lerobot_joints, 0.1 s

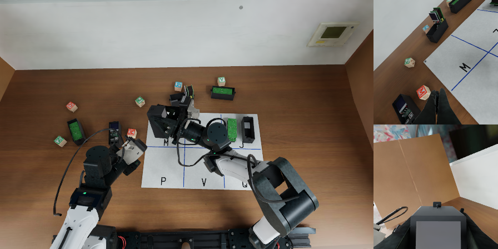R joints 32 98 44 72 -34 29, 337 73 295, 36 90 25, 91 -28 -31, 40. L joints -9 51 24 -3 14 38, 291 158 162, 79 -38 -48, -58 -69 -43, 0. Camera -6 -3 899, 45 -2 -89, -3 -100 0
{"right_j1.pos": 32.0, "right_j2.pos": 98.2, "right_j3.pos": 44.4, "right_j4.pos": 71.8, "right_j5.pos": -34.3, "right_j6.pos": 28.5, "right_grip.pos": 42, "left_j1.pos": -9.1, "left_j2.pos": 50.6, "left_j3.pos": 23.7, "left_j4.pos": -2.6, "left_j5.pos": 14.0, "left_j6.pos": 38.2, "left_grip.pos": 0}

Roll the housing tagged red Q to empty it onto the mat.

{"right_j1.pos": 34.9, "right_j2.pos": 96.3, "right_j3.pos": 41.0, "right_j4.pos": 74.1, "right_j5.pos": -23.6, "right_j6.pos": 3.8, "right_grip.pos": 28, "left_j1.pos": -8.9, "left_j2.pos": 55.5, "left_j3.pos": 37.6, "left_j4.pos": -19.3, "left_j5.pos": 6.1, "left_j6.pos": 20.9, "left_grip.pos": 0}
